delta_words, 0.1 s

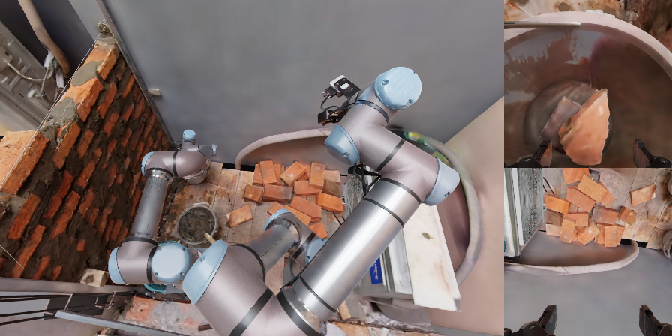R 262 571 486, 0 87 50, -100 1 -3, 88. L -466 1456 854, -21 97 -9, -98 -20 7, 88. Camera 1615, -1 87 49, 100 1 0

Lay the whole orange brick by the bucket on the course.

R open 1 L left 1 up 32 near 6 tipnear 1 cw 6
